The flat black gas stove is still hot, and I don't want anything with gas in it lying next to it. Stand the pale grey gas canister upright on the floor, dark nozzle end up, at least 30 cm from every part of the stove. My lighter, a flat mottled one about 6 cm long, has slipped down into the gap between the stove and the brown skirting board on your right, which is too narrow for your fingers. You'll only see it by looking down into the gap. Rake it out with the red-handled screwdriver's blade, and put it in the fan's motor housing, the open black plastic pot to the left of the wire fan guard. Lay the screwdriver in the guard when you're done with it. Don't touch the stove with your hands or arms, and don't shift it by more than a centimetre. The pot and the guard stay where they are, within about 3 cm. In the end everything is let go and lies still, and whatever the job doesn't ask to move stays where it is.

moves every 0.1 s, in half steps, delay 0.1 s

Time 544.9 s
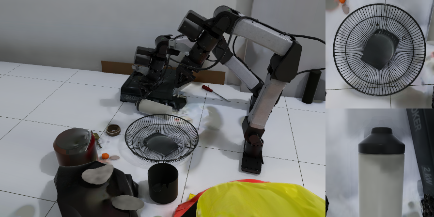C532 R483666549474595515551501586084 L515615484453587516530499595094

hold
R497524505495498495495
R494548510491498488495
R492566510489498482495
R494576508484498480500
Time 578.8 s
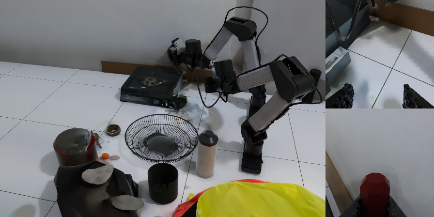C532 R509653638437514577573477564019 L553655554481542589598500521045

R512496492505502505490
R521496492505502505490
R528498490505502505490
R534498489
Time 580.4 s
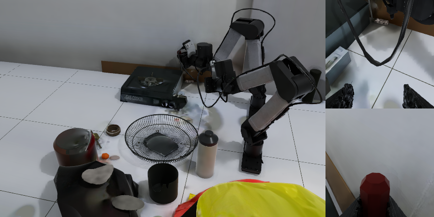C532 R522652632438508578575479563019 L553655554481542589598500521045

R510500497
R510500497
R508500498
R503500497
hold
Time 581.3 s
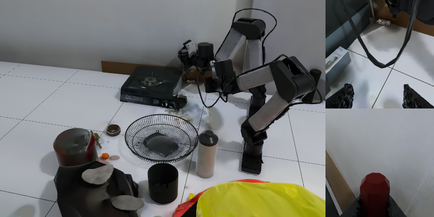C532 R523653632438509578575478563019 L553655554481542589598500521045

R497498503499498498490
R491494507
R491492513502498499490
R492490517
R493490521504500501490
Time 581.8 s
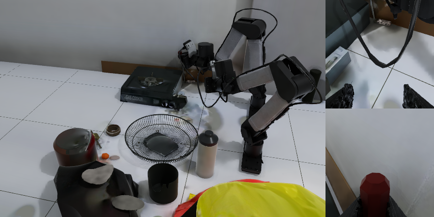C532 R523653632437510577574477564019 L553655554481542589598500521045

R495488520
R498490515
R499492513
R506492507
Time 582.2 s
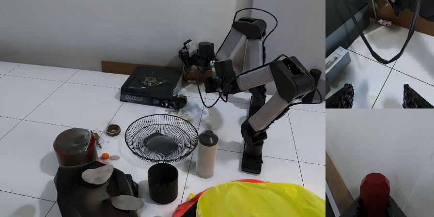C532 R524653633437510577573476564019 L553655554481542589598500521045

R515494502
R524494497
R534496495
R536496494
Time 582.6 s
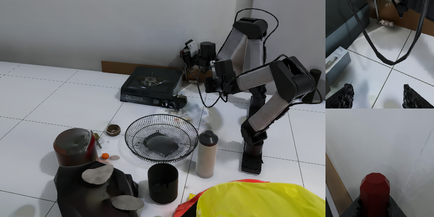C532 R527653633437510577573476563019 L553655554481542589598500521045

R533498493
R529498494
R528498495503502503490
R523500487
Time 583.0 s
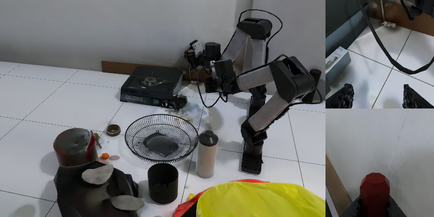C532 R532653632437509577574476563019 L553655554481542589598500521045

R519500480501504502490
R513502473
R508502469
R503502464499506502490
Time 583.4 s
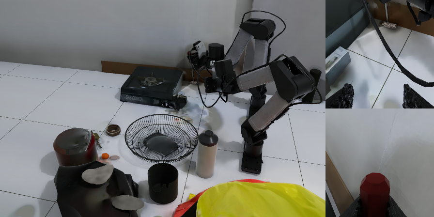C532 R535653629437509577574475563019 L553655554481542589598500521045

R500502463499506502490
R499502465499506502490
R497502468497508505490
R496502470497506505490
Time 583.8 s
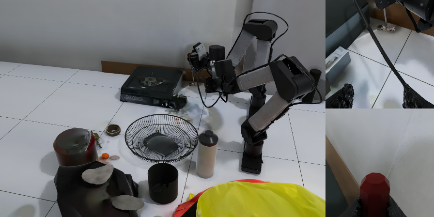C532 R535653623437509577573473563019 L553655554481542589598500521045

R496500472497506505490
R496500478495504505490
R495500483495502505490
R497500490496504507490
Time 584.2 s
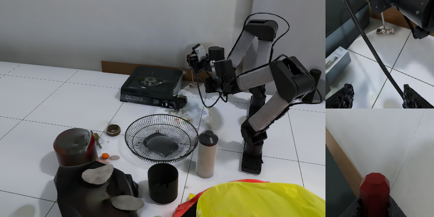C532 R534653619437509577573473563019 L553655554481542589598500521045

R498500494496504507490
R501500496496504507490
R501500496496504507490
R499500496496504507490
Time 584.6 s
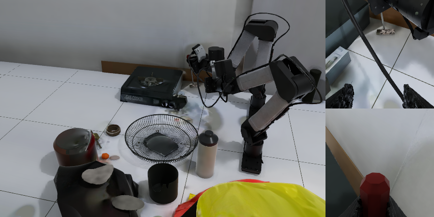C532 R534653619437509577573473563019 L553655554481542589598500521045

R499500496496504507490
R499500496497502505490
hold
hold
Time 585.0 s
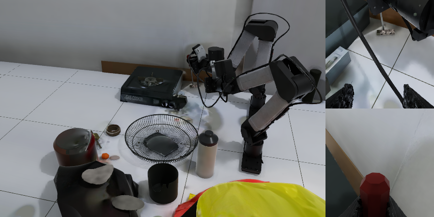C532 R534653618438509578574475562019 L553655554481542589598500521045

hold
hold
hold
R497504503497492497490
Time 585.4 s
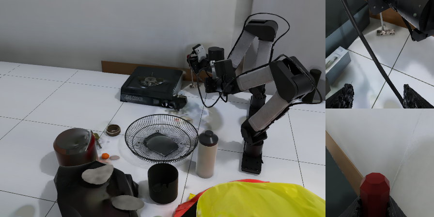C532 R534653618438509578575476562019 L553655554481542589598500521045

R495508505496488495490
R503508512494484493490
R506510515493482491490
R516510520493484489490
R520510521492484488490
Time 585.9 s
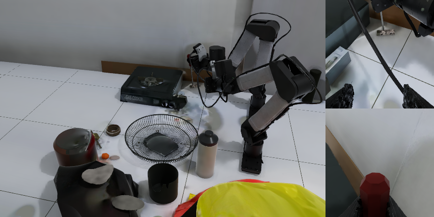C532 R534653620434510575572477566019 L553655554481542589598500521045

R521508517495488489490
R520508513497492490490
R516506500500496492490
R518506491500500492490
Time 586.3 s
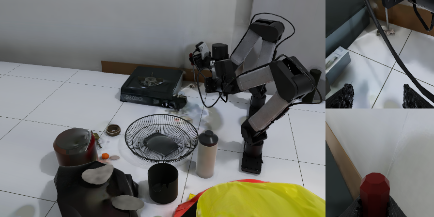C532 R537653623432513572569478569019 L553655554481542589598500521045

R520508482500502492490
R521508478500502492490
R517508472500504492490
R517510470500504492490
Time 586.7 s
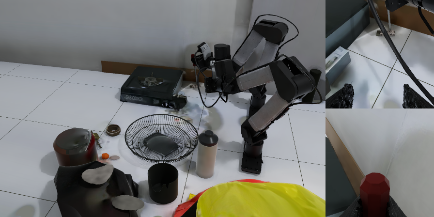C532 R539653620431513572569478570019 L553655554481542589598500521045

R515510471500506492490
R513508473500506492490
R510508476500504494490
R508508477500504494490
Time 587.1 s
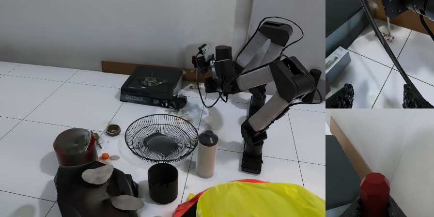C532 R540653614431513571568478570019 L553655554481542589598500521045

R508506483500502494490
R505506486500502494490
R505506495500502494490
R506506500500502494490
